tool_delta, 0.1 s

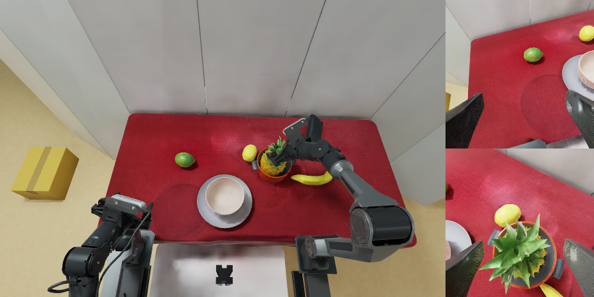R 213 779 450, -36 77 53, 84 1 55, 99. L -269 707 226, 14 58 80, 97 10 -24, 100. Camera 962, 0 87 50, 100 0 0

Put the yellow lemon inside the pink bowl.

R506498458501498499501 L500500500
